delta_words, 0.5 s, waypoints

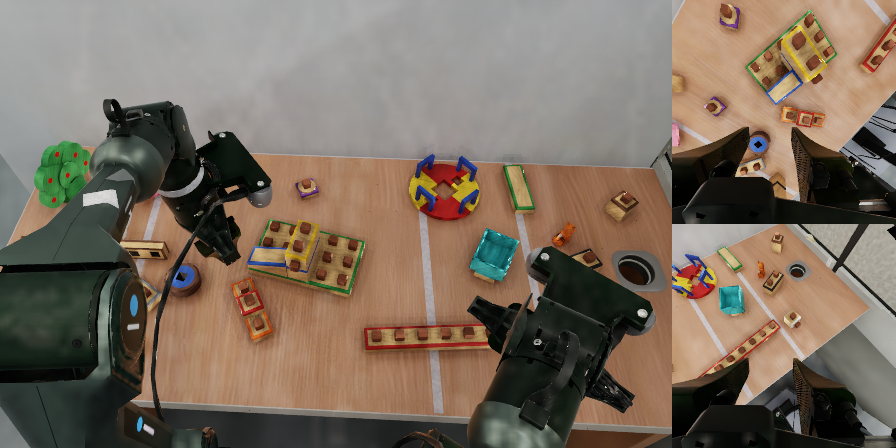R 230 570 233, 29 89 35, 78 0 -63, 52. L -159 598 404, 12 99 8, 57 -1 -82, 52. Camera 712, 0 81 58, 100 0 0

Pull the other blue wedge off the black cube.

R right 0 tipaway 0 open 1 L left 44 up 2 near 28 tipnear 2 ccw 37 tipleft 3 open 1
